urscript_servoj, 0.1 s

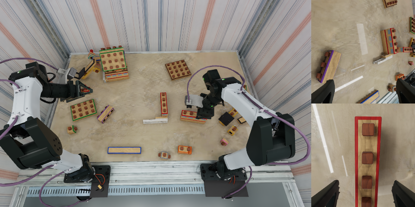R joints 13 86 61 -60 -13 -67, 259 -211 97, 4 24 -97, 98 -18 0, 58. L joints 22 88 78 -76 48 22, 302 295 217, 34 -66 -67, -15 -74 65, 69. Camera -113 -6 845, 49 0 -87, -2 -100 -1
servoj([0.2232, 1.5007, 1.0729, -1.0435, -0.2258, -1.1732]) # right
rq_move(92) # right
servoj([0.3910, 1.5368, 1.3673, -1.3307, 0.8414, 0.3853]) # left
rq_move(61) # left

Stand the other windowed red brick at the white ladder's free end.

servoj([0.2232, 1.5007, 1.0729, -1.0435, -0.2287, -1.1746]) # right
rq_move(89) # right
rq_move(59) # left
